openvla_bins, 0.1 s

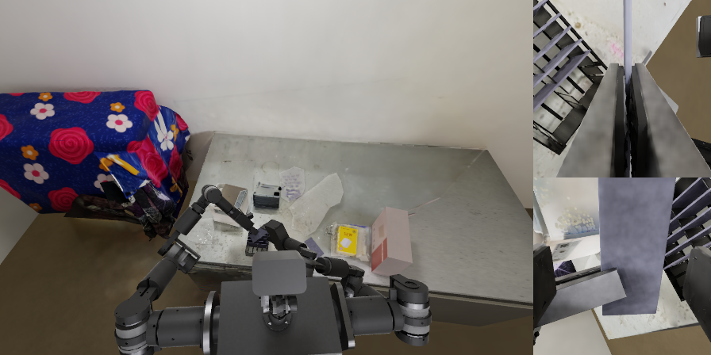R 2 250 1128, -48 -4 88, 42 86 28, 59. L -55 254 1162, 62 65 43, 47 13 -87, 1. Camera 1246, 0 -62 -79

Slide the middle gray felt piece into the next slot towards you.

128 128 128 128 128 128 176 124 137 136 147 135 149 0
